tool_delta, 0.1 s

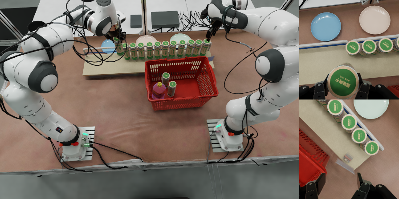R 392 819 857, 0 100 0, 66 0 75, 66. L -236 828 847, -2 96 27, 100 3 -5, 54. Camera 1165, -2 90 44, 100 2 0

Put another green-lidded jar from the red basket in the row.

R500500500500500500499 L506484519494498510460
